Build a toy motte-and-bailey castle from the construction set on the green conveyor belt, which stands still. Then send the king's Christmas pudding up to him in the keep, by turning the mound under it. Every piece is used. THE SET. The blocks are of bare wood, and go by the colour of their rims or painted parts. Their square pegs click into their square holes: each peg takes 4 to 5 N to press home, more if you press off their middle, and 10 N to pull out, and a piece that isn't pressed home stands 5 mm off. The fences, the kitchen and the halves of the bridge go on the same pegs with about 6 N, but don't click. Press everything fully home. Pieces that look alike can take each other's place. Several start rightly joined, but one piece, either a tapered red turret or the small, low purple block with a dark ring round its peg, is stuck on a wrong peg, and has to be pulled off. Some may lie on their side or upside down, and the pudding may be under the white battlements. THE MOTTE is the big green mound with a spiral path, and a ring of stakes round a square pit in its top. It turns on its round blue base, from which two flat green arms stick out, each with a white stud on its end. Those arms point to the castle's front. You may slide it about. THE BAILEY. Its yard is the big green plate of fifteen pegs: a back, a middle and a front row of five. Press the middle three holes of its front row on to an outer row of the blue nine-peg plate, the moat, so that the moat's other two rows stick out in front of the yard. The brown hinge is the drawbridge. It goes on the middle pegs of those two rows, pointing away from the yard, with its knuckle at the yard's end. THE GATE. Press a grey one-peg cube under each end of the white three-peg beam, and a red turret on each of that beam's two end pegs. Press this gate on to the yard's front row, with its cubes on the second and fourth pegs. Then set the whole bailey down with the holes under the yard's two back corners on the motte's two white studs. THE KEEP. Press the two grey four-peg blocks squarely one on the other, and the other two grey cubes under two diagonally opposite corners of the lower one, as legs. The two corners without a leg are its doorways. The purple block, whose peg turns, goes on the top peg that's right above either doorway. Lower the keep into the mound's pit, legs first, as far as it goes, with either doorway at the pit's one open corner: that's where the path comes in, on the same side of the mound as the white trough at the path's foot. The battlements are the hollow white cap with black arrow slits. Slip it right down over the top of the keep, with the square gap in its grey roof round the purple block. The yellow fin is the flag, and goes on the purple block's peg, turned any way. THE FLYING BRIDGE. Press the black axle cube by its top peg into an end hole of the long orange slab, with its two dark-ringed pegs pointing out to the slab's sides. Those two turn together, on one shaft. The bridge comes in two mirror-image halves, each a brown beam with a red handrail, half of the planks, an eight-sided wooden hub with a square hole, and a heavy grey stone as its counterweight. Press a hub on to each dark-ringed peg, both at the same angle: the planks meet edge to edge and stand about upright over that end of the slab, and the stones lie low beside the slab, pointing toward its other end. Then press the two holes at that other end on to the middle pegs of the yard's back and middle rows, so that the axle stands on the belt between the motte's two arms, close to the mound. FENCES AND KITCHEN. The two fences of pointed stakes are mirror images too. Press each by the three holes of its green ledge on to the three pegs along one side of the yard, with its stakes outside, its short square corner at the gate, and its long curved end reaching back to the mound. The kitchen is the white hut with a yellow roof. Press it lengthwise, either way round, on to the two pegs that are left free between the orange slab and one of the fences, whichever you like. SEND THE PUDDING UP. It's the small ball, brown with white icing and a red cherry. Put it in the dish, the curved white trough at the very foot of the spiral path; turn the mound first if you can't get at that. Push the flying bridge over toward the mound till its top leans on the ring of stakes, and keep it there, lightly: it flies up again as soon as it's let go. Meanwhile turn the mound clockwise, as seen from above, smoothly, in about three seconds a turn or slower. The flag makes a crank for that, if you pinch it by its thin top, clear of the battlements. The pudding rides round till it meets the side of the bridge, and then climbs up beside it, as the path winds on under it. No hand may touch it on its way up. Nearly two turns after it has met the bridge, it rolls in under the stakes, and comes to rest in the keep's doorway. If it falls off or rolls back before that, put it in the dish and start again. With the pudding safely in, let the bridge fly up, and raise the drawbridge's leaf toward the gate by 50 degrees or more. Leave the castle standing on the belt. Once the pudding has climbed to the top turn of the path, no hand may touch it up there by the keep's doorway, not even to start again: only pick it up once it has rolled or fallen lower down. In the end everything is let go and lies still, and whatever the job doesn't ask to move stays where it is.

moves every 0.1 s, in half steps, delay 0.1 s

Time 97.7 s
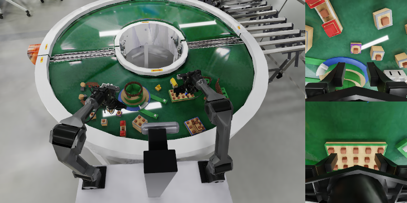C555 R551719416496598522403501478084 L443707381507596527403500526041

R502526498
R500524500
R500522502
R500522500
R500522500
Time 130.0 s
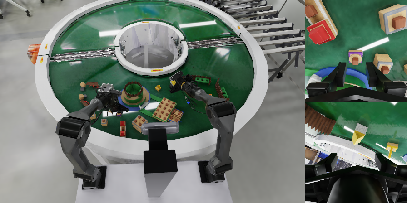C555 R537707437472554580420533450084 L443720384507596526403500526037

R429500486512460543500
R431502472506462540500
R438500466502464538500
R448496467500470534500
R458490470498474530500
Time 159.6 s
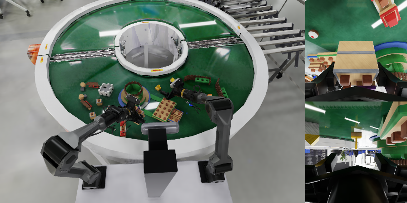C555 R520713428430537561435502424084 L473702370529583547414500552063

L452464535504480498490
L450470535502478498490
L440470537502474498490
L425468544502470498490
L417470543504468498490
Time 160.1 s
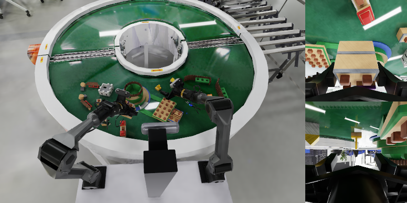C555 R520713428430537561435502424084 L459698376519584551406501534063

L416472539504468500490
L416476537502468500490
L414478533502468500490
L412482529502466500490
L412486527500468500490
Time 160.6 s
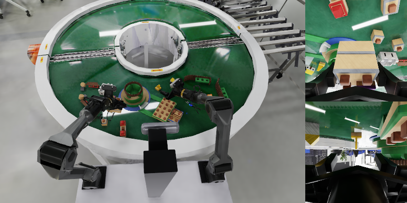C555 R520713428430537561435502424084 L441696381507584554401501512063

L411488523500468500490
L409492521500468500490
L409498519498468500490
L409504515498468502490
L411506513498468502490
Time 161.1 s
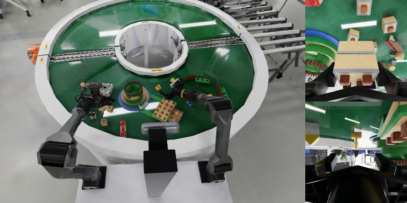C555 R520713428430537561435502424084 L425696383497584554400502492063

L417506509498470502490
L435504508498478502490
L453512509500484502490
L467518510500490502490
L473522510502492502490
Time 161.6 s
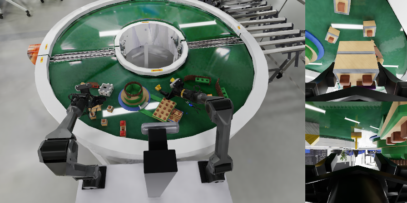C555 R520713428430537561435502424084 L412699383488586550403501475063

L478524507500494502490
L482522507500494502490
L484518507
L484514505502494502490
L484514505
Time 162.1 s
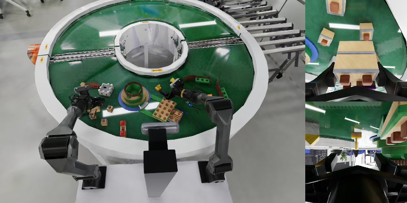C555 R520713428430537561435502424084 L409703383486586550404501472063

L484514505
L486510505500496500490
L488506505
L492502506
L494498506
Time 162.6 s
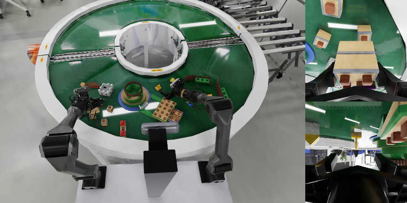C555 R520713428430537561435502424084 L408706383485586549404501471063

L494498506
L494498506
L494498506
L494498506
L494498506
L494498506
L494498506
L496496506
L498496506
L498494504
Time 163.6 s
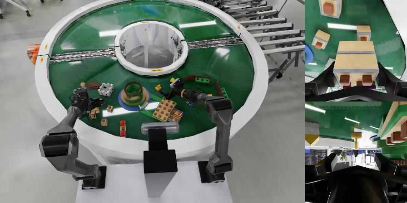C555 R520713428430537561435502424084 L407707383485586549405501470063

L498494504
L500500504
L500506506500500502490
L498508504
L498514502496500502490
L500514500
L500514500
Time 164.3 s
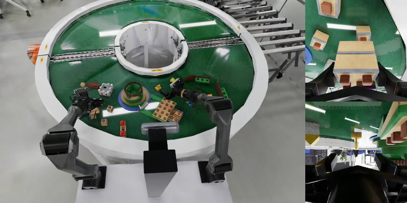C555 R520713428430537561435502424084 L407709383485587548405500470063

L500508500
L500504498
hold
hold
hold
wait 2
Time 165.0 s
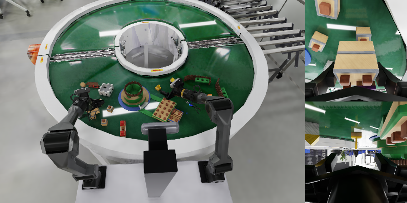C555 R520713428430537561435502424084 L407709384485586548405500470063

hold
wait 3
L502500498
L502502498
hold
L502502500
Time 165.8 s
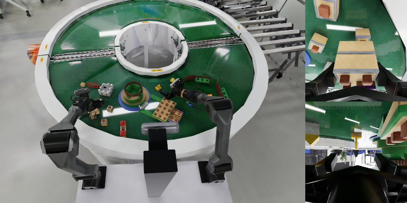C555 R520713428430537561435502424084 L406710383484587547405499470063

L502502502
L502504502
L502504500
L502508498
L502510496
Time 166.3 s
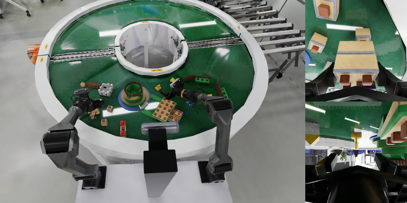C555 R520713428430537561435502424084 L407710383484586548405500470063

L502508494
L504504496
L504502496
L502500496
L498500498
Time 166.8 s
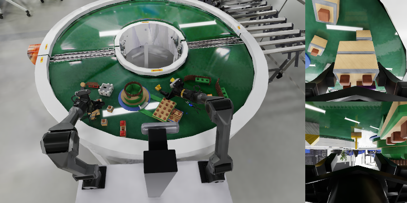C555 R520713428430537561435502424084 L407711382484587548405499470063

L494500500
L494500502
L494500506
L498500508
L501498510
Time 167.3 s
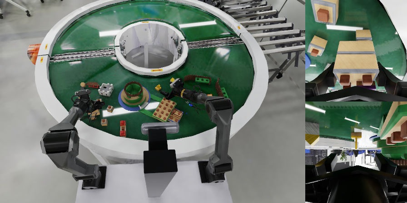C555 R520713428430537561435502424084 L407712382484586548404499471063

L504498508
L506498504
L504498500
L502498498
L499518486490498497490
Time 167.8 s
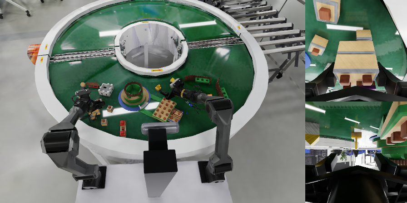C555 R520713428430537561435502424084 L407711383484586548405499470063

L499538474482496495490
L500550462476494495490
L501562450470492492490
L504572436464490492490
L506580424459490490490
L506576426460490492490
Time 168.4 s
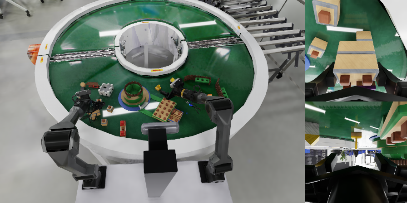C555 R520713428430537561435502424084 L407713382485587546405499470063

L506574430462492492490
L506574430462492492490
L506574430462492492490
L503558446470494494490
L502544460478494495490
L500532472484496497490
L499518484490498499490
L498504494496500500490
L496490506504502502490
L498492504
L498494504
L498494504
L498494504
L498494502
L498494502
L498494502
L498494502
L498494502
L498496502
L498496502
L498496502
L498496502
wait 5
L500452500
L502408500502502500490
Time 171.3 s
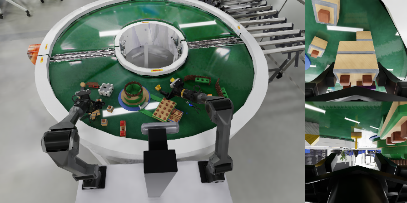C555 R520713428430537561435502424084 L407712383485587547404499470063

L518404501498516500490
L534424500494530500490
L546460501492542500490
L552478503492546500490
L554486507496548498490
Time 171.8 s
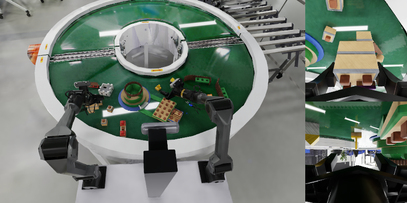C555 R520713428430537561435502424084 L411696385492587548401498487063

L556490509498548498490
L555500511500548498490
L557508515502548496490
L545524513500534496490
L533532510500520494490
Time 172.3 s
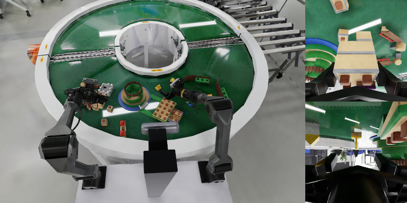C555 R520713428430537561435502424084 L420694387507587549402496521063

L524536507498510494490
L520538505498506494490
L518534503498504494490
L518530503498504492490
L518528503496502492490
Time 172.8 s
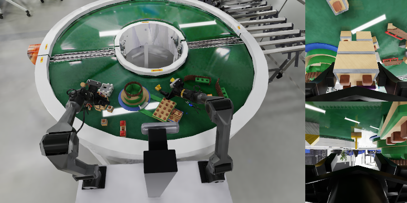C555 R520713428430537561435502424084 L422699389511586550404496529063

L518530503496502492490
L516530501496502494490
L514522499496500494490
L514516499496498492490
L514512499496498492490
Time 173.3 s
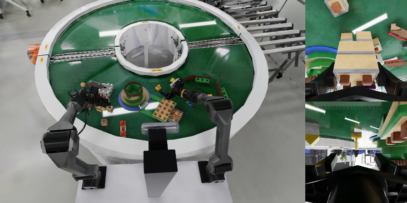C555 R520713428430537561435502424084 L423702389512586549405496531063

L514512499496498492490
L514512499496498494490
L514514499496498494490
L514514499496498492490
L512514497496498494490
L514512497496498494490
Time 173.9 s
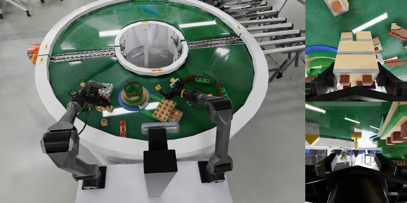C555 R520713428430537561435502424084 L423702390513586550405496531063

L514512497496498492490
L514512497496498492490
L512512497496498494490
L512512499496498494490
L512510499496498494490
L512510499496498494490
L512510499496498494490
L512510499496498494490
L512510499496498494490
L512510499496500494490
L510506499498500494490
L506504498
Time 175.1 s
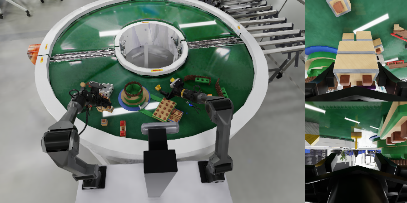C555 R520713428430537561435502424084 L424703390514586549405498531063

L504504496
L502504496
hold
hold
hold
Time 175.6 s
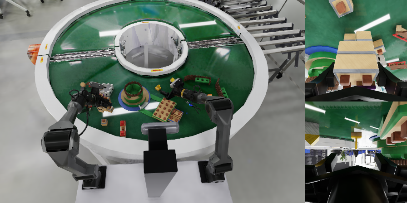C555 R520713428430537561435502424084 L424704389515586549405499531063

hold
hold
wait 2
L500502500498500502490
L500506500
L500510500
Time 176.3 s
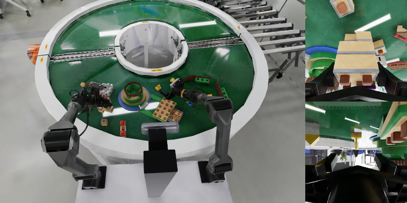C555 R520713428430537561435502424084 L425704389515586548405499531063

L500516502
L500518502
L502520500
L502518500
L502518500
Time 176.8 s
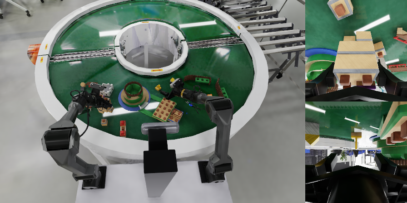C555 R520713428430537561435502424084 L424706389514586548405499531063

L504518502
L506516504
L504512504
L506508502
L506504500
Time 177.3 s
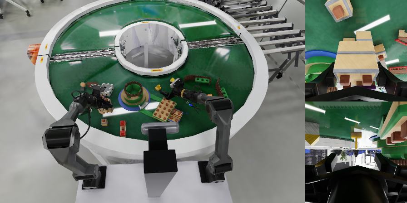C555 R520713428430537561435502424084 L424709390514586548405499530063

L506504500
L504504498
L504504498
L504502498
L504502500
L504502500
L504502500
L504502500
L504502500
L504502500
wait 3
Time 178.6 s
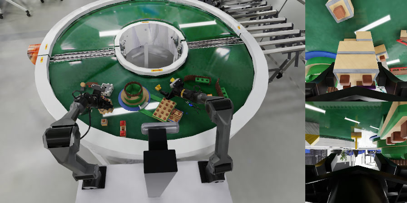C555 R520713428430537561435502424084 L425710390515587548405499531063

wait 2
L502500502
L500502502
L500504502
L498504502
L498504500
L500506498
L500510496
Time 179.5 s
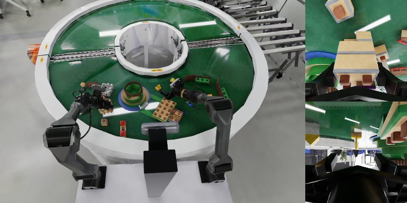C555 R520713428430537561435502424084 L425710390515587548405499531063

L502508494
L505508490
L503508488
L501508486
L497510488
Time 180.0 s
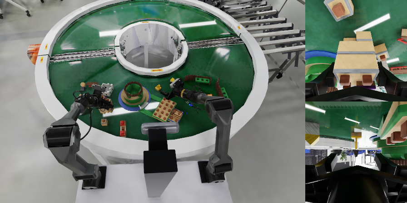C555 R520713428430537561435502424084 L425710391514586549405498531063

L495510490
L494510494
L492510496
L496508498
L502508498
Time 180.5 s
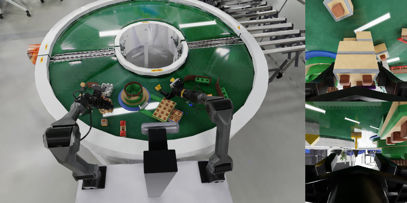C555 R520713428430537561435502424084 L425710391515586550405498531063

L504508496
L504508494
L505508490
L501508488
L501530476486504501490
